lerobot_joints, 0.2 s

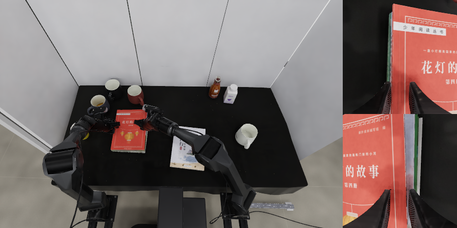R joints 52 129 -108 -7 44 61, 365 121 62, 36 34 -87, -4 -93 -38, 19. L joints 10 97 -53 -43 35 40, 371 280 55, 42 -33 -85, -4 -94 35, 20. Camera -117 3 970, 52 -2 -85, -2 -100 1
{"right_j1.pos": 51.8, "right_j2.pos": 129.5, "right_j3.pos": -108.2, "right_j4.pos": -7.0, "right_j5.pos": 44.0, "right_j6.pos": 61.5, "right_grip.pos": 19, "left_j1.pos": 10.2, "left_j2.pos": 96.9, "left_j3.pos": -52.8, "left_j4.pos": -43.4, "left_j5.pos": 34.8, "left_j6.pos": 40.4, "left_grip.pos": 20}

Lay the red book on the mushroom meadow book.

{"right_j1.pos": 52.9, "right_j2.pos": 128.2, "right_j3.pos": -106.8, "right_j4.pos": -6.6, "right_j5.pos": 40.6, "right_j6.pos": 61.8, "right_grip.pos": 18, "left_j1.pos": 9.2, "left_j2.pos": 97.2, "left_j3.pos": -51.5, "left_j4.pos": -45.3, "left_j5.pos": 37.7, "left_j6.pos": 41.1, "left_grip.pos": 19}
